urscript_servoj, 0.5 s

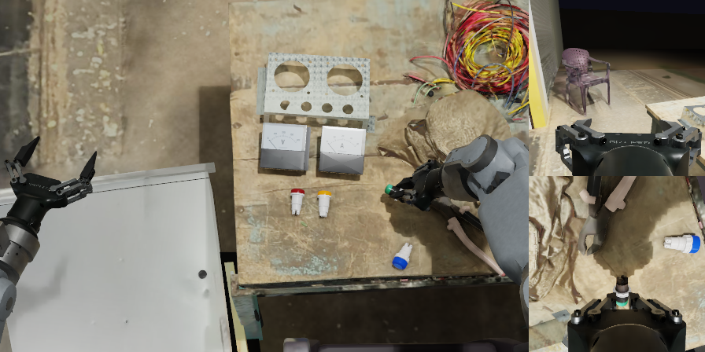R joints 25 45 -113 59 -115 -1 45, 563 -370 56, 15 37 -91, -92 38 0, 17. L joints 85 -77 -34 -117 -12 26 6, 539 210 210, 95 -17 -26, -18 -98 1, 102. Camera 142 -161 1227, 34 3 -94, 10 -100 0
servoj([0.4444, 0.7919, -1.9644, 1.0227, -2.0028, -0.0199, 0.7804]) # right
rq_move(212) # right
servoj([1.4795, -1.3513, -0.5854, -2.0434, -0.2113, 0.4587, 0.0997]) # left
rq_move(0) # left

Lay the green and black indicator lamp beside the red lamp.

servoj([0.5335, 0.7433, -1.9219, 1.3212, -1.8527, 0.2741, 0.4932]) # right
rq_move(255) # right
